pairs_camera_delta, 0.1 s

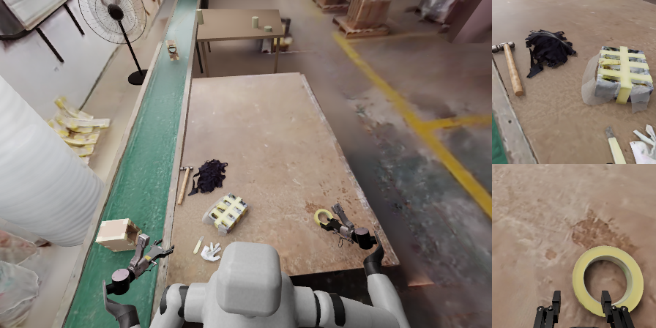R 457 334 1184, -32 -3 95, 88 -37 29, 48. L -404 407 1043, 36 -23 91, 91 30 -28, 71. Camera 1222, -1 -62 -78

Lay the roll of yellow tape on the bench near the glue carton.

R: position x=-11 y=+1 z=+31 rotation rx=+0.1 ry=-0.1 rz=+0.1 grip=-1
